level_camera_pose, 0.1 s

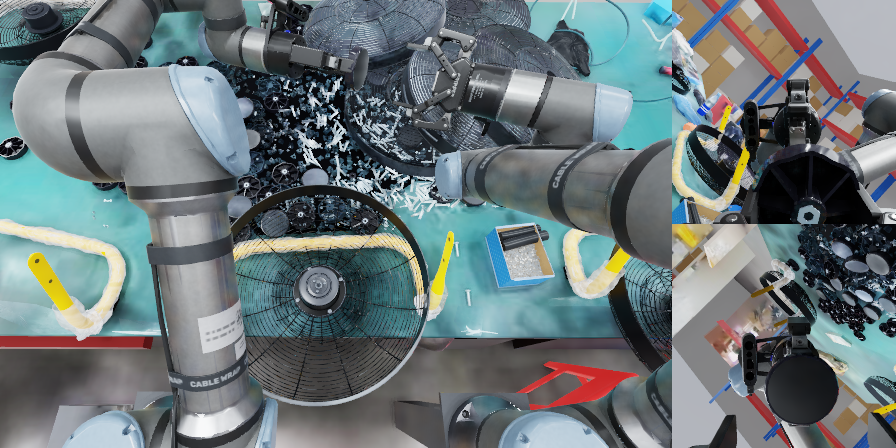R 109 432 480, -88 16 44, -20 70 -68, 87. L 37 445 508, 90 -13 -41, -38 -70 -61, 63. Camera 819, 0 91 42, 100 0 0
R527608370412516544480570432087 L509611377590487459462430439063

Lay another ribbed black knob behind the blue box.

R524608371411516543479570432088 L512611376590486460462430439023
